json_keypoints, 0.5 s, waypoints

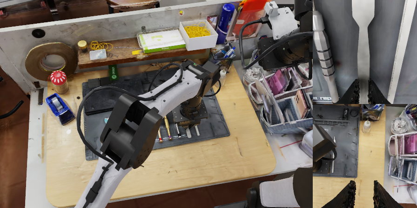R 282 -284 312, 48 0 -88, 2 -100 1, 21. L 297 -124 17, -4 0 -100, -1 -100 0, 12. Camera -105 56 813, 53 -11 -84, -19 -98 0
{"right": {"points": [223.9, -284.3, 416.7, 281.5, -263.6, 311.4, 282.2, -304.8, 311.8]}, "left": {"points": [302.0, -124.0, 136.6, 296.7, -139.9, 16.7, 297.0, -108.2, 16.7]}}

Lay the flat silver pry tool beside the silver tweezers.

{"right": {"points": [224.1, -283.8, 416.9, 281.5, -263.8, 311.5, 282.2, -304.3, 312.0]}, "left": {"points": [301.3, -123.8, 140.5, 296.8, -147.6, 20.4, 297.0, -98.0, 20.8]}}
